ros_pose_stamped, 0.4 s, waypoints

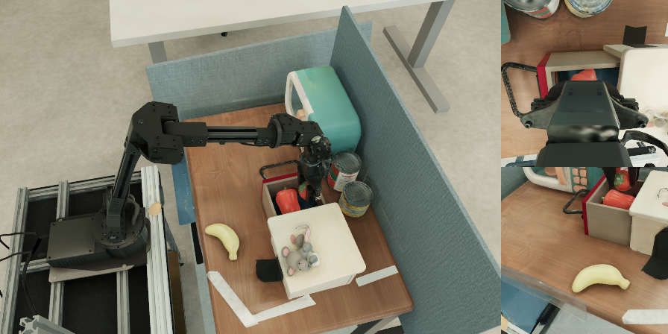R 394 0 98, 2 -16 -99, 8 -98 16, 38. Camera 205 -381 801, 10 54 -83, 98 -17 0
pose: {position: {x: 0.3944, y: 0.0002, z: 0.0981}, orientation: {x: 0.996, y: 0.041, z: 0.008, w: 0.082}}
gripper: {position: 0.0380}

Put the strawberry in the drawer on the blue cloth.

pose: {position: {x: 0.3942, y: -0.0011, z: 0.0715}, orientation: {x: 0.996, y: 0.049, z: 0.002, w: 0.078}}
gripper: {position: 0.0223}
